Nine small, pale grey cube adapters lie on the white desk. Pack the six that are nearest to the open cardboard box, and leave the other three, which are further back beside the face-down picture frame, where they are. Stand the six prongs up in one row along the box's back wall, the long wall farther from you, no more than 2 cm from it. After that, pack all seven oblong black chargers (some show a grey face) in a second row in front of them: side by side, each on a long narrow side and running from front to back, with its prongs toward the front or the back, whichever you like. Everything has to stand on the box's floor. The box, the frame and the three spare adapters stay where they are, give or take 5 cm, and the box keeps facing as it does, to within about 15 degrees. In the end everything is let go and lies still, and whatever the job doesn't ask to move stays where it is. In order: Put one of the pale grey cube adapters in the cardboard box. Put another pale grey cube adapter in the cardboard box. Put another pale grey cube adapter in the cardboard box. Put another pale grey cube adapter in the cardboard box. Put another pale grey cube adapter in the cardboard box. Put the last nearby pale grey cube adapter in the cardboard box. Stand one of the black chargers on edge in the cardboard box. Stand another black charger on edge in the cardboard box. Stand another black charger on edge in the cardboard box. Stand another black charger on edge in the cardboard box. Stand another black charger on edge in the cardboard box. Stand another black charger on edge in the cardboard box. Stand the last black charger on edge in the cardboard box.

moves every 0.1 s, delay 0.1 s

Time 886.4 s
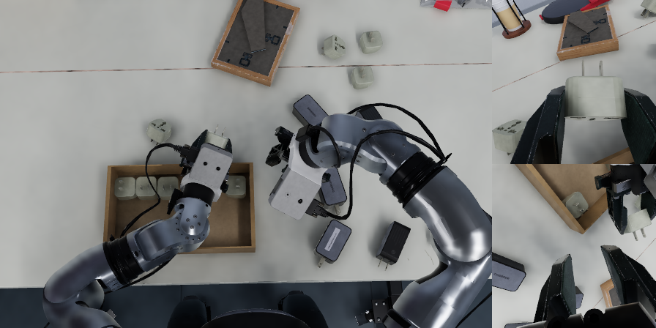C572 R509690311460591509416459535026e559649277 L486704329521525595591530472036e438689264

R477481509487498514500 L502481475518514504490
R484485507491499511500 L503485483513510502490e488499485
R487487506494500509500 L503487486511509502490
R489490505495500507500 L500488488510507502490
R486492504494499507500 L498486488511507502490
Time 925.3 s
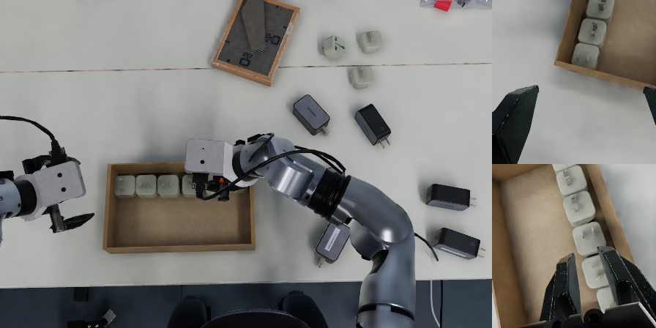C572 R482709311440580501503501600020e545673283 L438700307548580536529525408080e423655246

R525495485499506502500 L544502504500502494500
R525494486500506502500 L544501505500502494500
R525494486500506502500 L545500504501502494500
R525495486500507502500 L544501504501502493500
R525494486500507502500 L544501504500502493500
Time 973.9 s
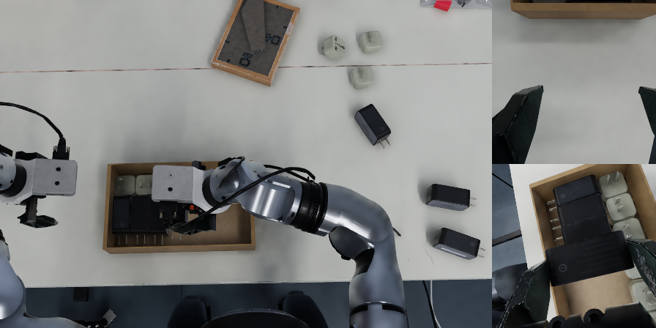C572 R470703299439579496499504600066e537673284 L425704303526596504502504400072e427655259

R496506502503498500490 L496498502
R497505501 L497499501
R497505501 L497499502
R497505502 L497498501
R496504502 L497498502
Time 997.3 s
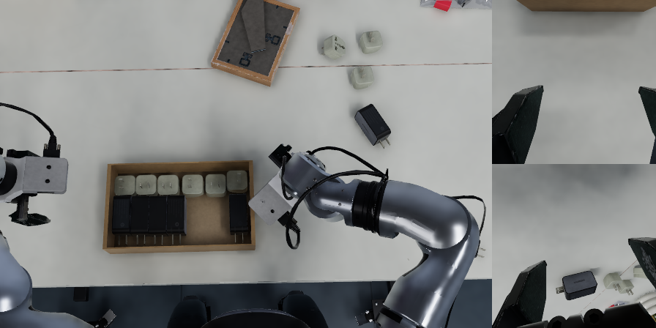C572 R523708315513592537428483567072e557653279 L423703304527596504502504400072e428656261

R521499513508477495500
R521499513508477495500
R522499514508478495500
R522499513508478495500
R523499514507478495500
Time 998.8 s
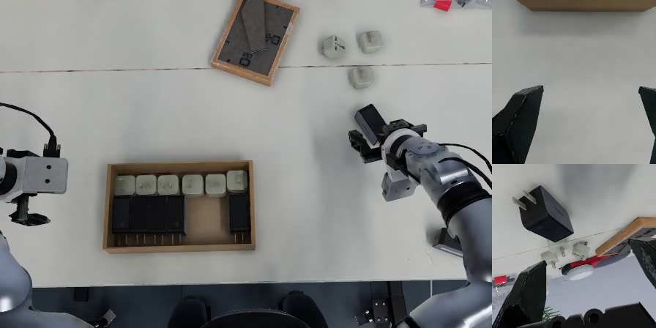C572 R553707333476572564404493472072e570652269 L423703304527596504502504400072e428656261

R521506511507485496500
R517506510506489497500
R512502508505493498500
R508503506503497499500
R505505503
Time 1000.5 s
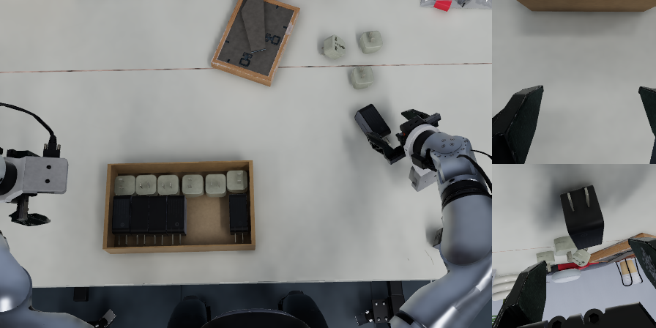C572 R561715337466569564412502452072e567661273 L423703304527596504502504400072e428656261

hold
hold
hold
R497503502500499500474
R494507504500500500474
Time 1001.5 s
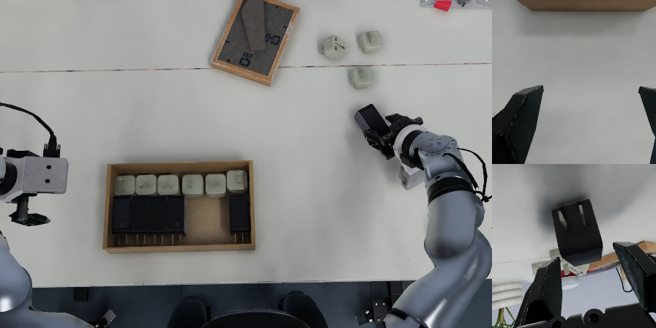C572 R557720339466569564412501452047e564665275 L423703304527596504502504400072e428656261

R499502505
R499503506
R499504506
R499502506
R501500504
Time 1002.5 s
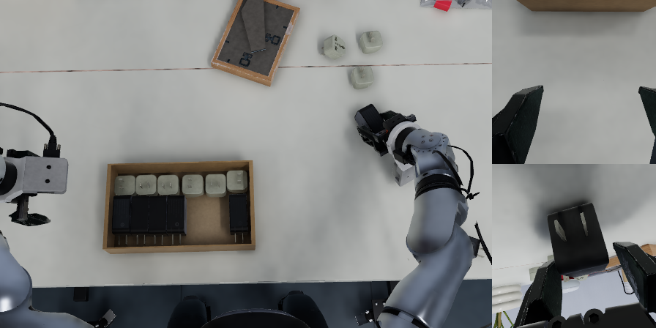C572 R556723342466569564412501452047e560670277 L423703304527596504502504400072e428656261

R501498501
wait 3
R500499501500501501473 L500500500501501500507
R500499500500501501473 L500500500501501500507
R500500500500500500484 L500500500500501500505
R500500500500500500491
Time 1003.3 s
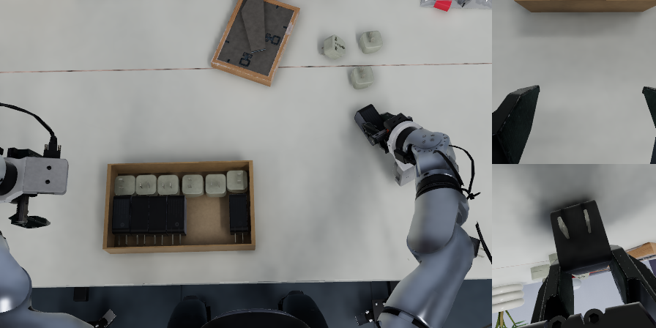C572 R556722342466569564412500453029e560670277 L423703304527596504501504400079e428656261

R500500501500500500491
R500500500500500500491
R499492500 L502499500500499499500
R499484499 L504499500500499498500
R489479494497501506490 L506498499500499496500
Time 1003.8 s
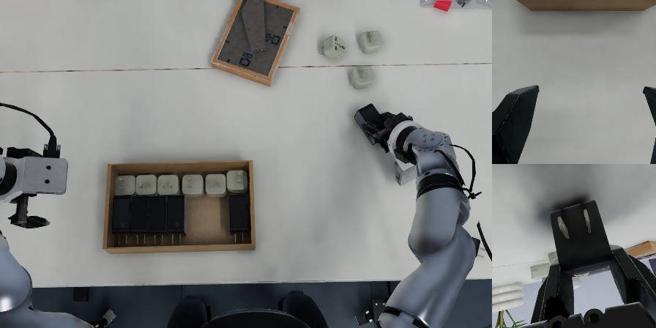C572 R556721342466568565412500453029e561668277 L423704304527596504502504400079e428656261

R479480489494501511490 L506497500501498495500
R469486484491502516490 L509496500501497493500
R462489484490502518490 L512496499500497491500
R459490483490503520490 L515495498499496489500
R459488483491503520490 L515494498499496488500
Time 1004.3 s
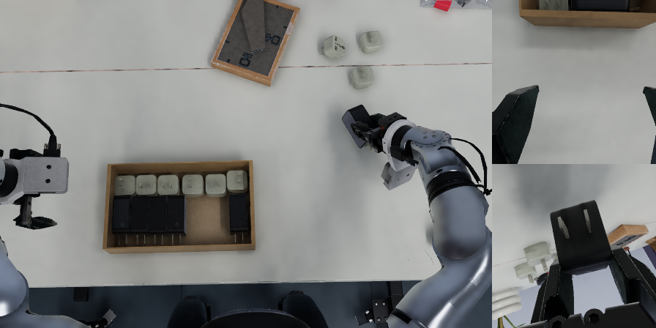C572 R548713337457568559412481457029e565660275 L426702304535594506505504400079e427656260

R459487484491503521490 L516494498499496487500
R457486484491503521490 L517494498500496487500
R457485485491503521490 L517493498500495487500
R458484484491503521490 L517493498500495487500
R457484484492502522490 L517494499500496486500
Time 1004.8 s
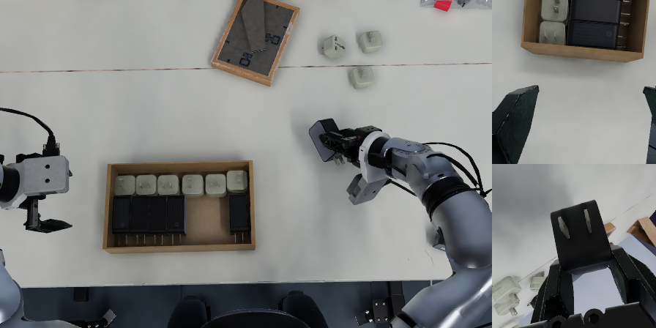C572 R533709329443563553418452468029e567657272 L432700302550586507512501401079e426656257

R458484484492502522490 L517494499500496486500
R458484484491503522490 L517493500500496486500
R459483484491503521490 L517492500500495487500
R458483484491503522490 L517492500500495487500
R459483484492503522490e502511499 L517492499500495487500
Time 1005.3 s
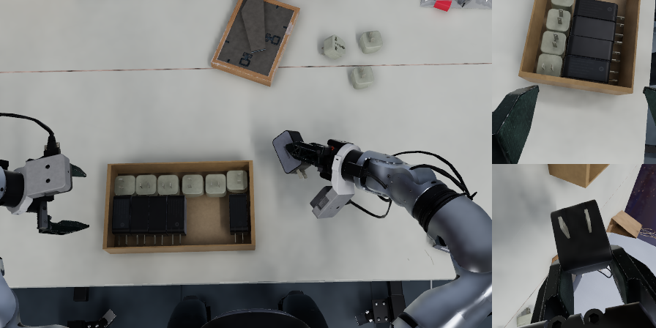C572 R518705322430552549434427481029e568658271 L438698302565575510518498402079e425656255

R459482484492503522490e501513499 L517492499500496486500
R457479484492502522490 L517492499500496486500
R456477484492502522490 L517492499500496487500
R458479483492503522490 L517492499500495487500
R460481482492503522490 L517492499500495487500
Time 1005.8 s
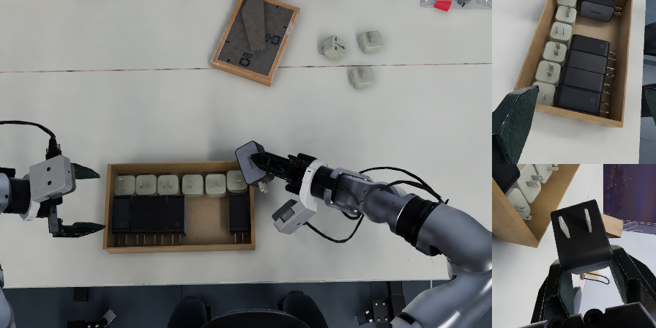C572 R502700316420537547456410497029e568663272 L445696301577562514523493403079e424656252

R460480483492503522490 L516492499500495486500
R460479483492503522490 L517491500500496486500
R461478483492503522490 L517492500501496487500
R462478482492503522490 L518492500501496487500
R465478484493503522490 L518492499501496487500
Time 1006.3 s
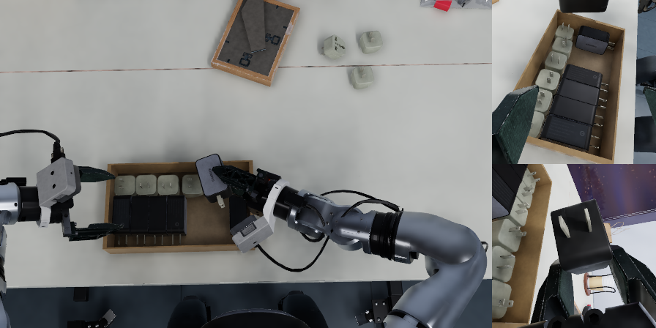C572 R486696308415522548482402513029e564670275 L451694300586547519528488405079e423657250

R475482488495502516490 L513494500500497491500
R480486490496502514490 L511496500500498494500
R481490490497501513490 L509498501500498496500
R479492488497500514490 L509499501500499496500
R484491491498500512490e489519498 L507500500500499497500
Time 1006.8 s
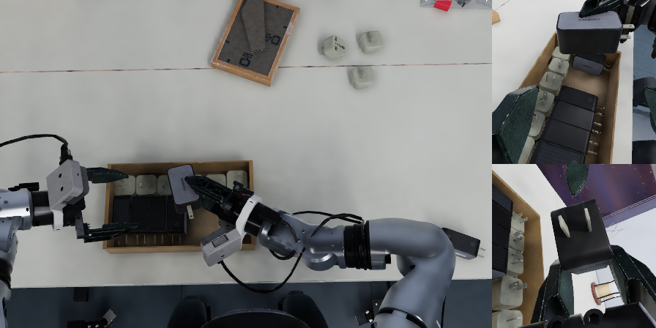C572 R476694304414510550501403523029e557678277 L457692300590538523530485406079e423657249

R491494495500501508490e493515496 L506500501
R495495496501500506490 L507500500
R496497497503499504490 L506501501500499498500
R496498496502498505490 L506501500
R494498494502498505490 L506501500
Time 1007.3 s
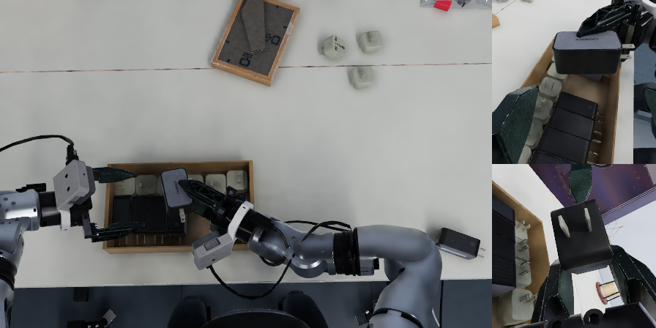C572 R474697303415507552507404525029e554683276 L459692301590536524531485406079e423657249

R494499493501498504490 L507500500
R495496493502498504490 L505500500
R496494494502498504490 L503500500
R496492494501497504490
R496491494501497504490
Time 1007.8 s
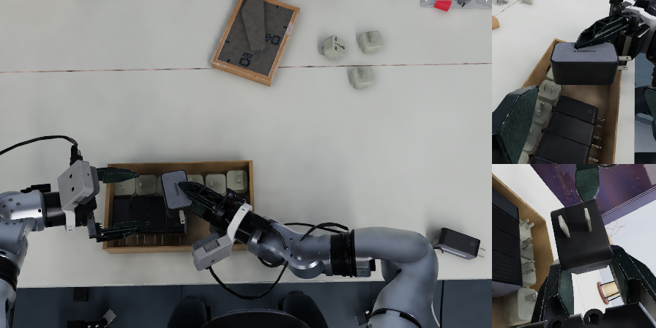C572 R474699303415507553508404525029e554684275 L460693301590535524531485406079e423657249

R496491494501498504490
R496491495501498504490
R497491495501498504490
R497493496501499503490
R499496498
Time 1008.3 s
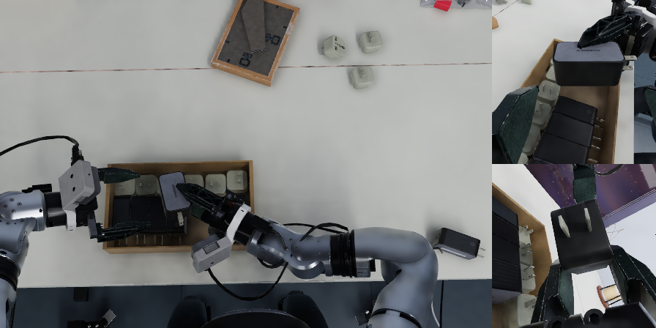C572 R473697302414504551510404525029e554684275 L461693301591535524531484406079e423657249

hold
hold
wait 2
L504501501
L509503501499500500500
L513504501
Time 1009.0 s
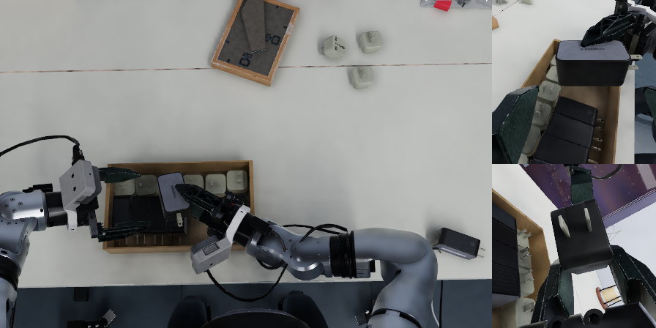C572 R473697302414503551511404525029e554685275 L461693301591535524531484406079e423657249

L514504501
L512504501
L510504501
L506502501
L506503501
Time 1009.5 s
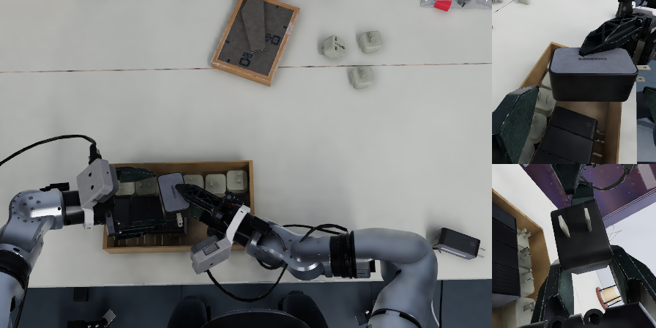C572 R473697302414503551511404525029e554685275 L466695302591535524531484406079e423657250

L506503501
L508503502
L506503501
L503502500
hold
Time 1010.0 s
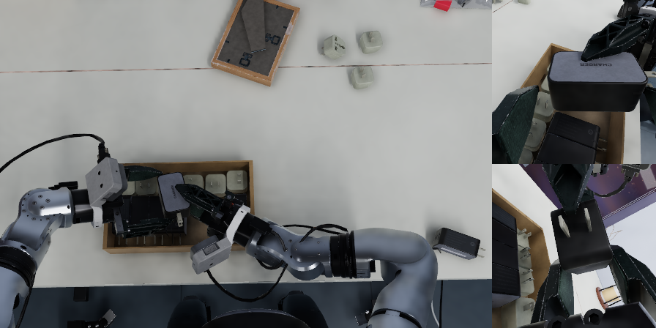C572 R473697302414503551511404525029e554685275 L469696303590535524531484406079e424658251

hold
hold
hold
L500500500500499500477
L500500500500499500477
L500500500500500500486
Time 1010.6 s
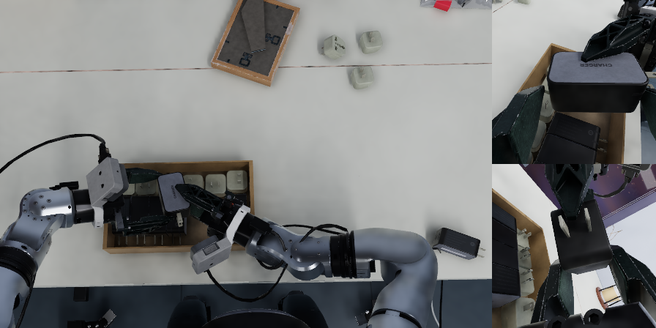C572 R473697302414503551511404525029e554685275 L469696302590535524531484406068e424658252

L499500501500500500491
L499500501500500500491
L500500501500499500491
R499500499500499500514 L499500501
R500500499500499500507
R505501496 L498499499
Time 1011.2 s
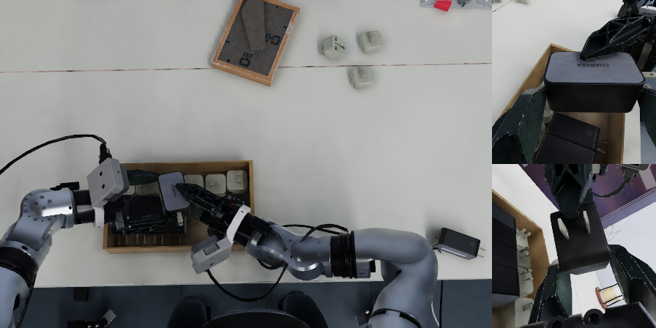C572 R473696302414503551511404524035e554684275 L469696303590535525532484407066e424658251

R510502495 L497497498
R518497490 L494496498
R523492486 L491496498
R524485488502497496500 L490496499500501503490
R520482492504493493500 L490496498500502506490
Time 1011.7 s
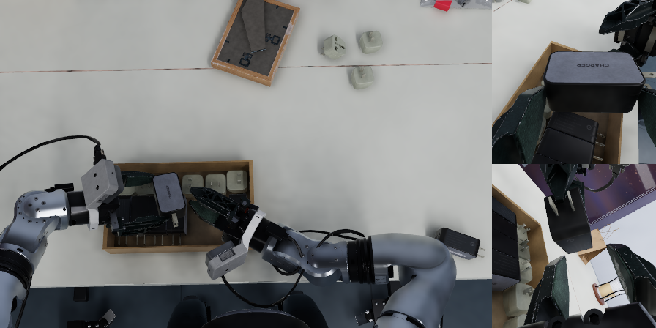C572 R480694299414503551511403524036e560681273 L467695302590536524532484407066e423657250

R521492495507488488500 L493497498500503510490
R524503496507486485500 L495499498500503512490
R528513497507486483500 L500501498500504513490
R529517497507486482500 L504503498500504514490
R531518498508486482500 L506504499500504515490
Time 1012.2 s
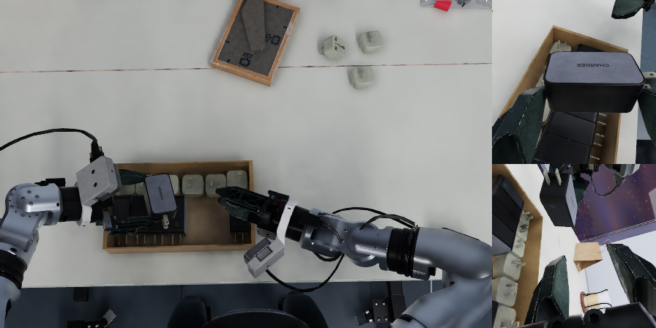C572 R491690298408512537491401510036e570669269 L464695301584549521531488406066e423655249

R532517499508486482500 L506504499500504515490
R535517499507486482500 L506505500499504515490
R537517499507487482500 L507505500499505515490
R540517499505489481500 L507505500500505515490
R543517500504491480500 L506504500500504515490
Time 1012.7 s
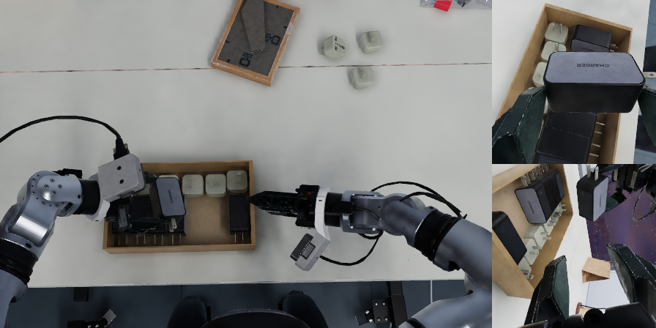C572 R504695297407531519467406490036e573661266 L467697301573567515527492404066e424653251

R544516500502493480500 L506504500500504515490
R545516499500495480500 L506504500500504516490
R546515498498498481500 L505504500501504516490
R546514498497500481500 L505503500501504516490
R546513497495502482500 L505503501501504515490
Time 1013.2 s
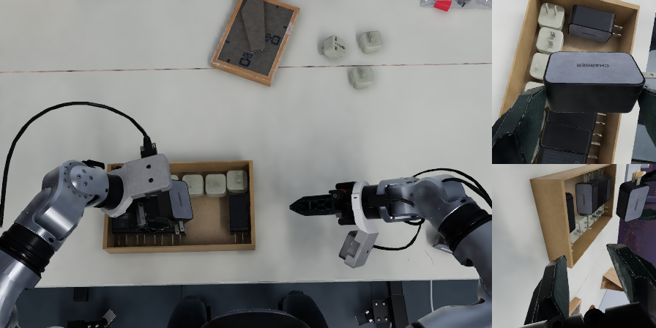C572 R521700296417556509444420481036e575655263 L470699301557581510522496403066e427651256

R546511497494504482500 L505503501501504516490
R547511496492507482500 L504504501501504516490
R546511495491508483500 L504503501501504516490
R546511495490510483500 L503504502501504516490
R547511495490511482500 L503503502501503516490
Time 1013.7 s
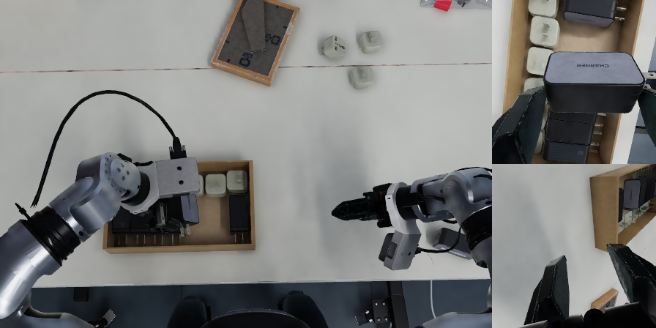C572 R539703295434575507425435489036e576652260 L474700300539592506516499401066e431648262

R548510494490512482500 L502504502501503516490
R548510493490512482500 L502504502501503516490e517498517
R548510492490512483500 L501504503501503516490e518498517
R548510492490512483500 L503501504502503516490
R548509492490512482500 L503500504502504515490
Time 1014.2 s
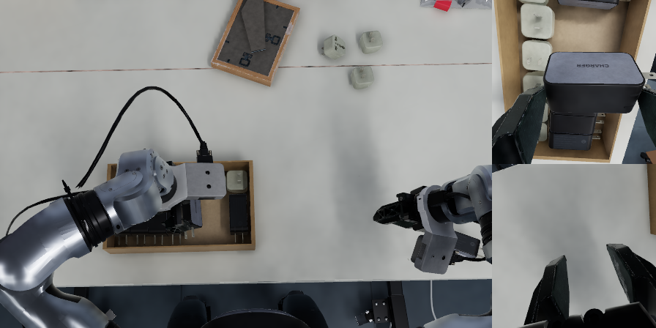C572 R556707293456590503411456506036e576651259 L476703300517598502509501400066e439647270

R547508492489512483500 L502501504502503516490
R548508491489512483500 L500503504502502516490
R547508491490512483500 L501503504502502515490
R535506492493509487500 L499502505502501511490
R530505493494508489500 L498503505503501508490
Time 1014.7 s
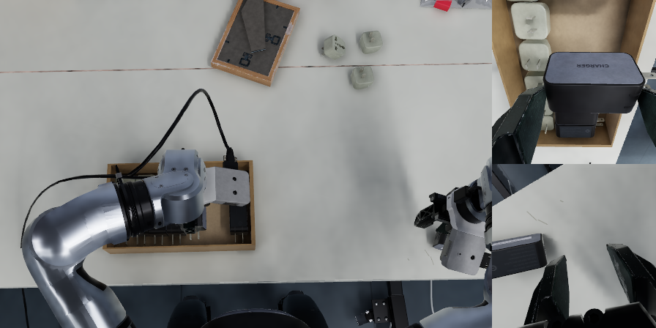C572 R573709291478597495405480522036e574652263 L479705300497600501502501400066e448645276

R528504493495507490500 L497503505503500507490
R528504493495507490500 L499504505503501506490
R526503493495507491500 L498504505502501505490
R519502494496506494500 L498502505502500504490
R518502494496505494500 L498503505502500503490
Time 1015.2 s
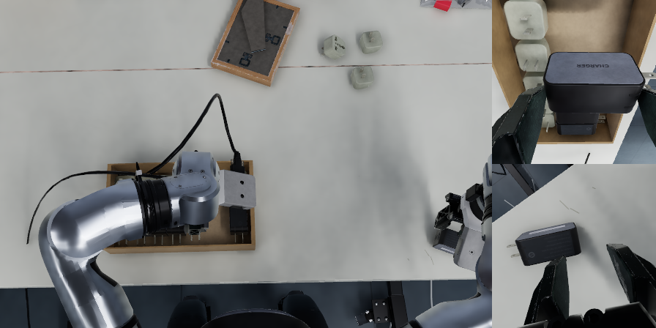C572 R580711290488599491404491528036e573653265 L479707300490600501501501400066e452645278

R517502494497505494500e496496505 L498504504502500503490
R517502494497504494500e495496506 L497505504503500503490
R516502493497505495500 L498504505503500503490
R517504492497506495500 L498504504502500503490
R516502495498505495500 L500504504502501503490
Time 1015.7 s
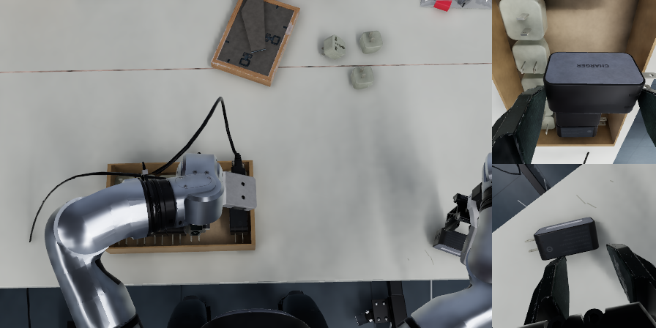C572 R585711289494599488405498531036e571652267 L479709300488599501501501400066e453647279

R513501495498505495500 L498502505503501503490
R511500495498503496500 L498500505503500502490
R510500495499503496500 L497499505503500502490
R510500495499503497500 L498499504
R509500496499503497500 L498499504
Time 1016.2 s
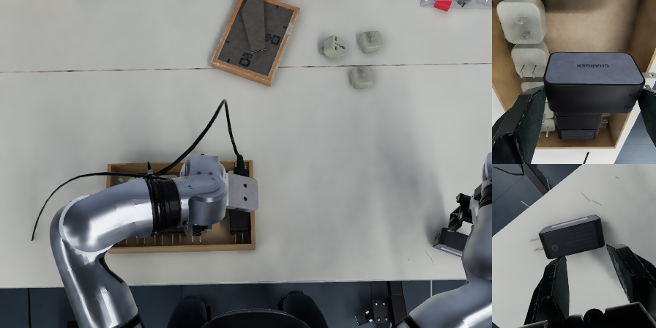C572 R586711289495599487405500533036e570653268 L479710300486599501500501400066e454648280

R508500496499503498500 L498499504
R507500497499502497500 L498499503
R505500498 L499499502
R503500498 L500499501
L500499501
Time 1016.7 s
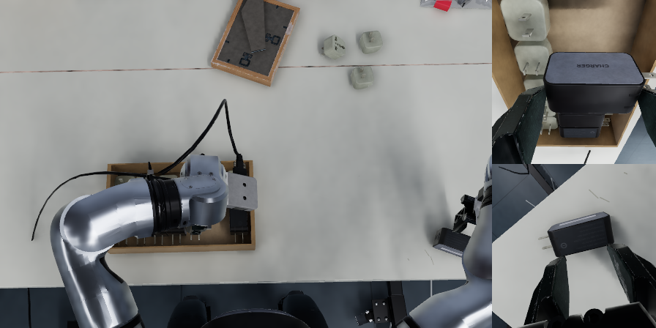C572 R588711288497599486406502534036e570653268 L479710301485599503500503400066e455648280

hold
hold
hold
hold
R499501500500500501540 L500504500
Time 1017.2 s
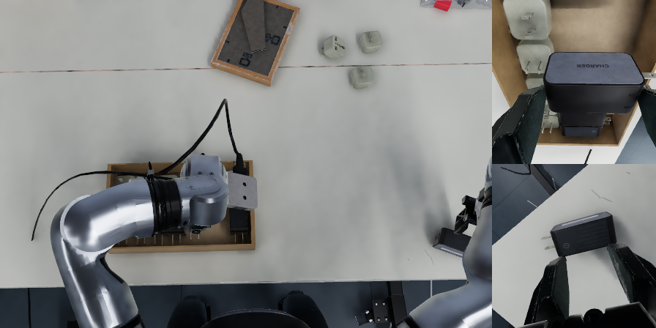C572 R588711288498599486406503535036e570653268 L479710301485599503500503400066e455648280

R500501500500500500540 L500508500
R500502500500500500530 L500512500499500499490
R500502501501500500511 L500513501
R499505501 L500515501
R499507501 L500517501
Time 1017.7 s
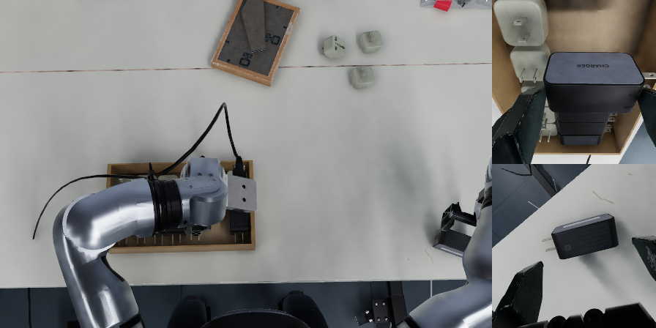C572 R588712287498599486406503535079e571653268 L478714301485599502500502400066e454650281

R498512500 L500514500
R498513500 L500510501
R498512500 L500507501
R498509501e498501503 L500505501
R498506501e497500503 L500504501
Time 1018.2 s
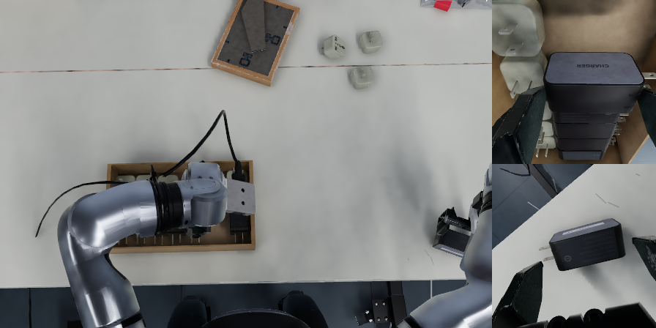C572 R588717287498599486406503535079e571655268 L478719301485599502500502400066e454654282

R500507499 L500504500
R500508498 L499506500
R500509499 L499506499
R499507500 L499505500
R499504501 L499503499
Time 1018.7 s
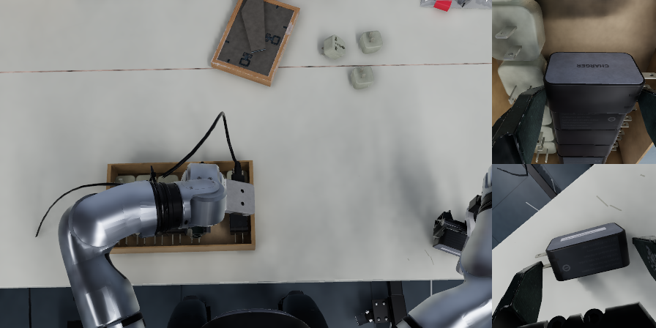C572 R588720286498599486406503535079e571656268 L478720301486599503500503400066e454655282

R499501502 L500502500
L500502499
L500502499
hold
hold
